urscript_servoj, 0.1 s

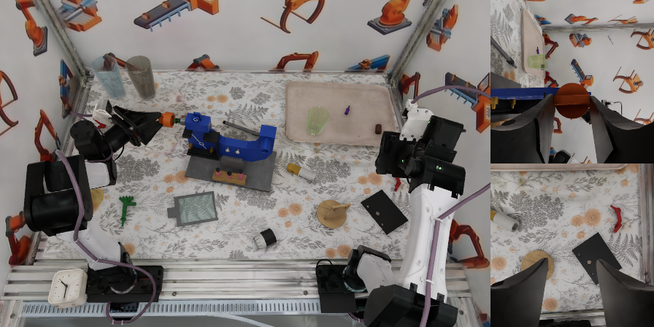R joints -22 55 60 -52 -12 -13, 240 -373 231, 70 -6 -71, -8 -100 1, 54. L joints 12 97 34 62 54 -88, 391 230 202, 75 -66 1, -1 1 100, 37. Camera -172 7 954, 49 -2 -87, -1 -100 2
servoj([-0.3764, 0.9513, 1.0515, -0.9061, -0.2084, -0.2232]) # right
rq_move(111) # right
servoj([0.2066, 1.6887, 0.5986, 1.0853, 0.9464, -1.5426]) # left
rq_move(155) # left

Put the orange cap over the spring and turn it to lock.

rq_move(112) # right
servoj([0.2012, 1.6942, 0.6112, 1.0610, 0.9327, -1.5398]) # left
rq_move(255) # left
